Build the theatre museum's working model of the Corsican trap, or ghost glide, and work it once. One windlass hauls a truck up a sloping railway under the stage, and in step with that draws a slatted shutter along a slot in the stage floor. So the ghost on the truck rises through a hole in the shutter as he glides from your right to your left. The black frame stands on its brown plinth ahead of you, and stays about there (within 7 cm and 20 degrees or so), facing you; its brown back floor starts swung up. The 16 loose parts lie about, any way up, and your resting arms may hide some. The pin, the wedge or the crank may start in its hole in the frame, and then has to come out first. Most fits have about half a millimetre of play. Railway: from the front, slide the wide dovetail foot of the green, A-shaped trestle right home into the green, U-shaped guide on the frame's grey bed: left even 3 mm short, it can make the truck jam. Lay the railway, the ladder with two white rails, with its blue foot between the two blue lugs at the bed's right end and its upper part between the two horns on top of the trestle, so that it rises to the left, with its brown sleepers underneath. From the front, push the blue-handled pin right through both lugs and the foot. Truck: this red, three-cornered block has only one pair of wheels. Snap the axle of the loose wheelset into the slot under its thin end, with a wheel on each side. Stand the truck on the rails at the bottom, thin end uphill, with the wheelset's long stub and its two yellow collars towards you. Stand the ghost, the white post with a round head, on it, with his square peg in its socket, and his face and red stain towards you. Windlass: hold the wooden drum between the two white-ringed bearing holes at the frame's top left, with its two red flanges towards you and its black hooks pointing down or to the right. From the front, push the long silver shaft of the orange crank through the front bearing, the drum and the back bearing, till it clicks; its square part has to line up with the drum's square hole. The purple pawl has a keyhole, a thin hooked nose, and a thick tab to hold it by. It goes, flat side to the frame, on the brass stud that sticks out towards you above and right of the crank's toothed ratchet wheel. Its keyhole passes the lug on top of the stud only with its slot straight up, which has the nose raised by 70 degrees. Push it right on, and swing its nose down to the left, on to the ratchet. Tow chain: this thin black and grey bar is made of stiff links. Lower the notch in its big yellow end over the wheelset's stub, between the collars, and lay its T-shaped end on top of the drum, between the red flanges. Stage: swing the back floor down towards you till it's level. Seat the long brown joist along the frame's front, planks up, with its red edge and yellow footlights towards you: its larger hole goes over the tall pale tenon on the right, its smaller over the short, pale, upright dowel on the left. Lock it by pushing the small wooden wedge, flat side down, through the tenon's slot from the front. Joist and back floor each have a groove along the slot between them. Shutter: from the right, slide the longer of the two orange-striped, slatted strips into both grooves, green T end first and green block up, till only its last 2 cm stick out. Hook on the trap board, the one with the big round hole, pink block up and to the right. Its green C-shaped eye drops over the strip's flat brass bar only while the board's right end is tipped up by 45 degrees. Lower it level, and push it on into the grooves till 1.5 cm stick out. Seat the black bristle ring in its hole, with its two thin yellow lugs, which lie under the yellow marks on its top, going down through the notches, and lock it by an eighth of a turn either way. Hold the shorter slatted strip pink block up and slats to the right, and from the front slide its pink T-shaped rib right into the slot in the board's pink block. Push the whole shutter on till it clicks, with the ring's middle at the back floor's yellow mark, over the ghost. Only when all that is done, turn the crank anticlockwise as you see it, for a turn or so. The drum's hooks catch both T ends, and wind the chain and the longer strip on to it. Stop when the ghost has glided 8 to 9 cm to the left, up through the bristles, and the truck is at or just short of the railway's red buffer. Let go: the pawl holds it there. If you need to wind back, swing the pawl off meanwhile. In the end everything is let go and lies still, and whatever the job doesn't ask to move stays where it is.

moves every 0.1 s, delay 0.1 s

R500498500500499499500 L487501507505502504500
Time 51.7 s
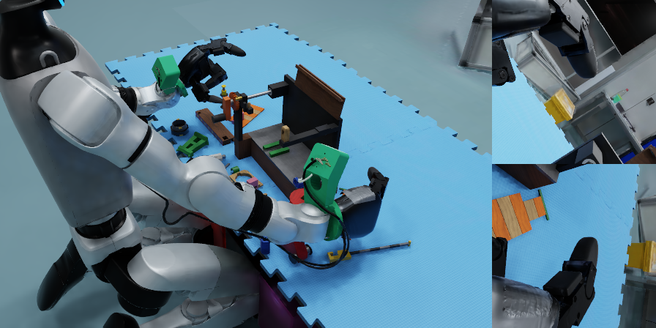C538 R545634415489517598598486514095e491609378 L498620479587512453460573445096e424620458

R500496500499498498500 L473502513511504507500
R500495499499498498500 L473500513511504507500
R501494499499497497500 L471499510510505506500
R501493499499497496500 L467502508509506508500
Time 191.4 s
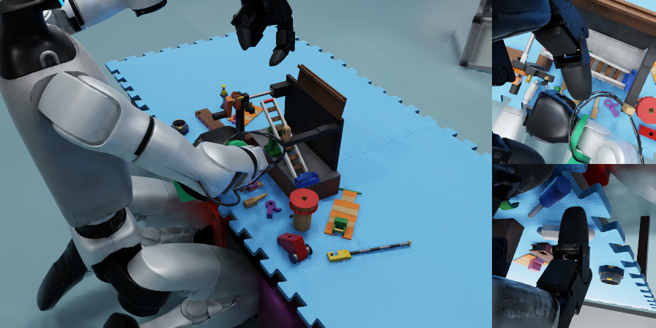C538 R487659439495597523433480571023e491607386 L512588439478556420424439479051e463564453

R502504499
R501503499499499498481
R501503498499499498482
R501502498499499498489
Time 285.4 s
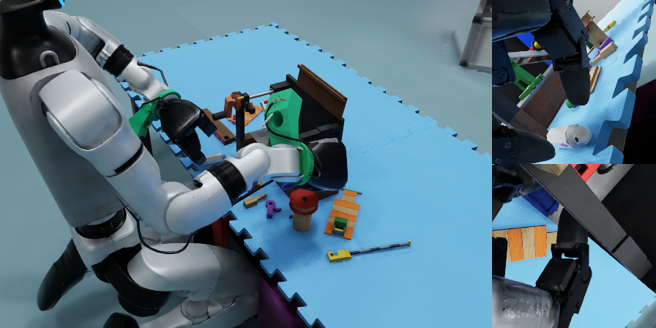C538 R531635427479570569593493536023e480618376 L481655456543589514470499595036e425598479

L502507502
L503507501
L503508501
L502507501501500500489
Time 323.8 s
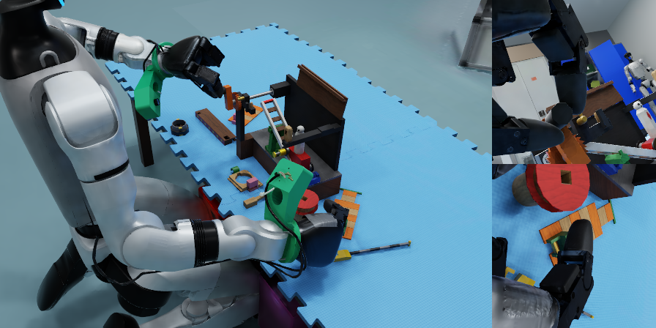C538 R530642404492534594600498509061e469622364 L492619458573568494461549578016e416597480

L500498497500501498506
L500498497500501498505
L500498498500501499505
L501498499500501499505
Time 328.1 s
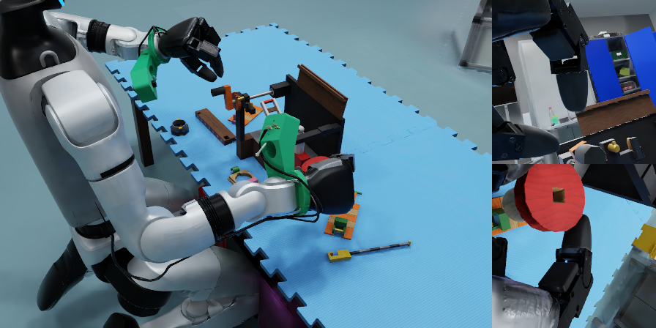C538 R534627414500555584591466523048e475619364 L493610463571569489447564556025e412594481

R504476508494497482490 L508493511484492503505
R503478507495498484490 L507493510485493503505
R503479506496498485490 L507494509486493503505
R502480506496498485490 L507493508485494503505
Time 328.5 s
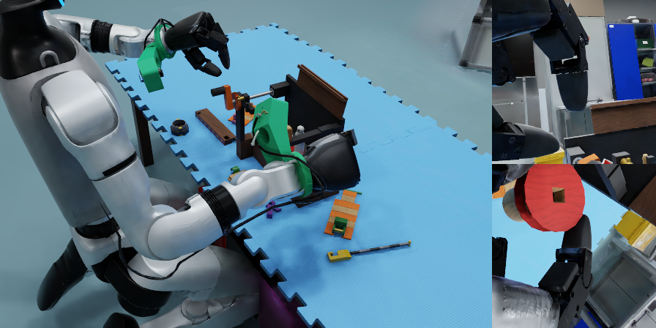C538 R535621417507560580583452529048e477618364 L495608466569570483440569540025e414596480

R502480507496498485490 L507493508484494503505
R501480508496498485490 L507492508482494503500
R500480508497498485490 L507492507480495503500
R499479509497498484490 L507491506478496504500
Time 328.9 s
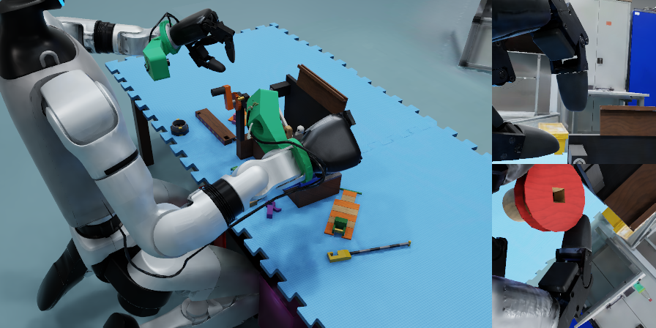C538 R535617420514563577574442534048e479617364 L498606468568569474434573521025e415597480

R497478511497498483490 L507491505477497504500
R496479512496497483490 L506491504477498504500
R496480511497497484490 L505491503477499503500
R496482510497497485490 L504491502477501503500
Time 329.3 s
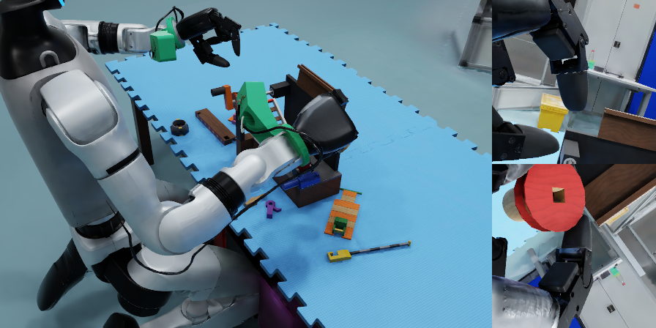C538 R534612424522564574561432540048e480616365 L500604469565563458430571500025e417598480

R495482510498497485490 L504490501477502502500
R494482511498497485490 L503489500477504502500
R492482512498497484490 L502488498477505501500
R492483511498497485490 L501487497477506501500
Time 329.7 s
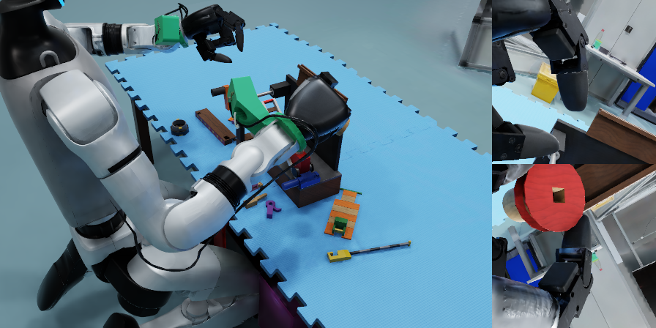C538 R532608428528563573549426545048e482616365 L501602469561554442427567485025e419599479

R492484510498497486490 L501487497477506500500
R493485509499497487490 L500486497478507499500
R493486509500497488490 L499486496478508498500
R491486510500496487490 L498485496479509498500
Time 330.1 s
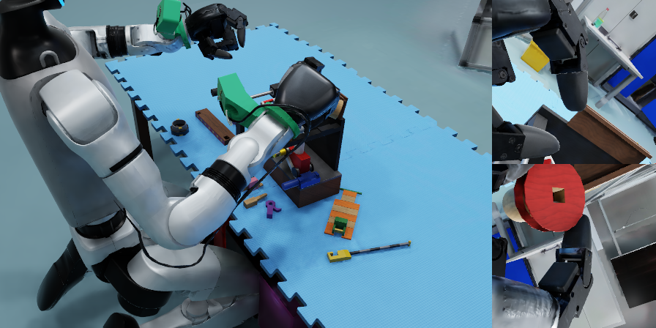C538 R528605432533560573534421550048e483615366 L501599468555535424424559472025e421601478

R490485511499496486490 L498485496479509497500
R485483514499495482490 L497486496481509497500
R483482516499494480490 L497486496482509496500
R479482518500492478490 L496488497484508497500
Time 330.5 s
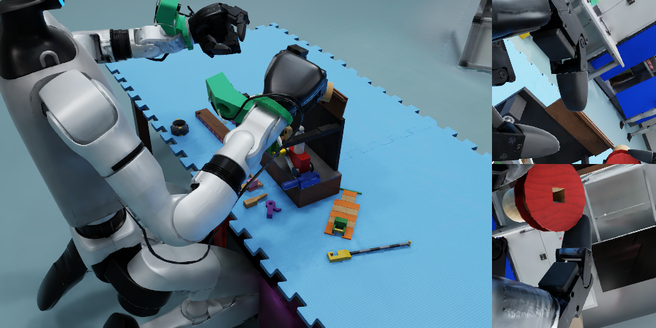C538 R523601437539556574516417554048e484614368 L500595466547514413422553467025e422603477

R477482518500491477490 L496489497486507497500
R475483518500491477490 L496490498488507497500
R475483517501491477490 L497491497489507496500
R475484515501491478490 L497492498490506496500
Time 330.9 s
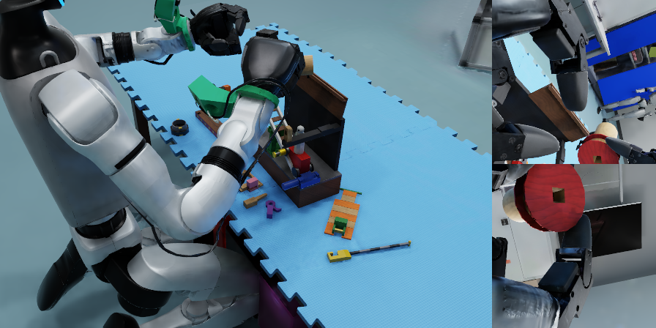C538 R515597444542546578487418556048e486613369 L500592466540499408420549465025e423605476

R476486513502492480490 L497492498492505497500
R483489509502495486490 L497494499495503498500
R487491507502496488490 L497495499496503498500
R489490506502496489490 L498495498496503498500
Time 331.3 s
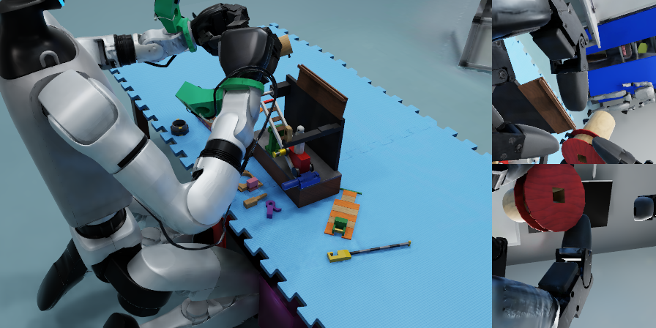C538 R508595448543539581467423554048e487612371 L499591465537492407420549464025e424605475

R489490505502496490490 L498496498496503498500
R492491504502497492490 L498496499497502498500
R494492503502498493490 L499497499
R495492502503498494490 L499498499
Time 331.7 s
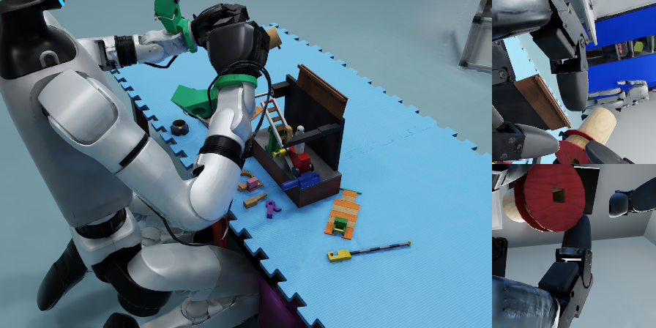C538 R504594450542535584457427552048e488611372 L499590465535488407420548464025e424606475

R496492501503499495490 L499498499
R496491501503498495490 L499498499
R496491502502498495490 L499499499
R497492502502498495490
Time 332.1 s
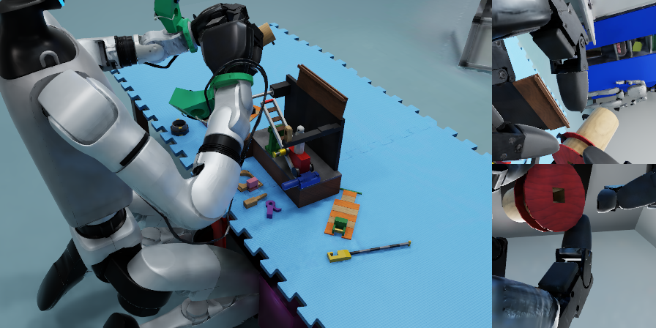C538 R502593451542532585452429551048e488611372 L499590465535487407420548464025e424606475

R500493501502500497490
R502493500503501498490
R504493499
R504493499
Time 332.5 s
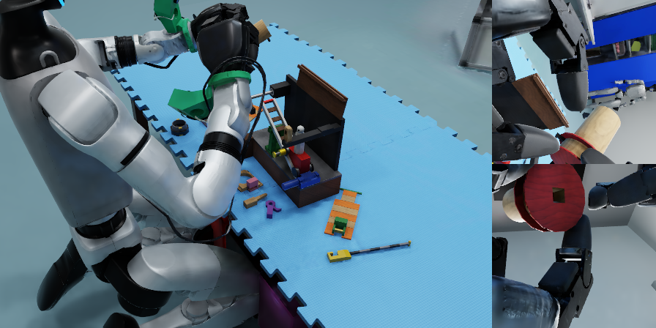C538 R501593451541531586448430549048e489611373 L498590465534487407420549464025e424606475

R504493499
R504494499
R504494499
R503495499
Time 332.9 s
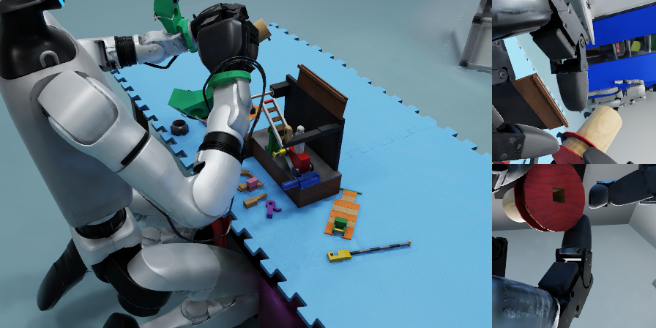C538 R501592451541530586448430549048e489611373 L498590465534487407420549464025e424606475

R502497499
hold
hold
hold
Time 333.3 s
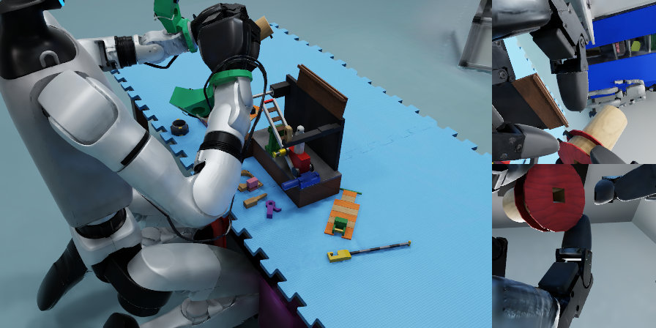C538 R502591451542528586448429549048e489611373 L498590465534487407420549464025e425606475

hold
L503499494500501499500
L506498489
L506498489
L505499489502500500500
L505500490
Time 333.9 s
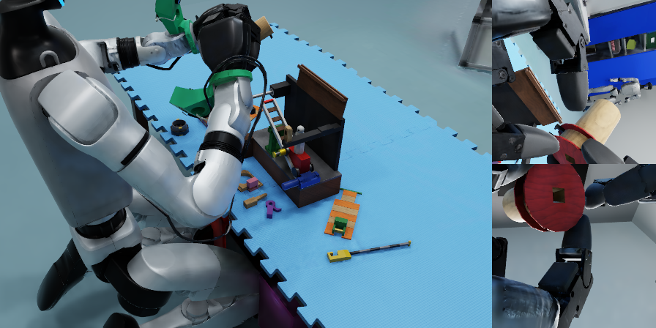C538 R502591451542528586448429549048e489611373 L500589462533485407421550464025e426607474

L504500490
L504500491
L504500491
L504501492
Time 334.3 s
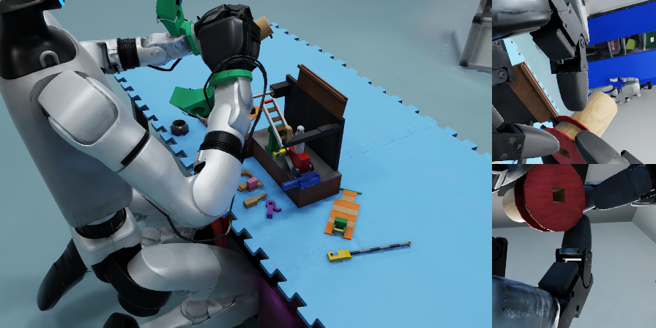C538 R502591451542528586448430549048e489611373 L501588459533486407421550464025e426607474

L503501493502500501494
L503501495502500500494
L503501495
L503501497
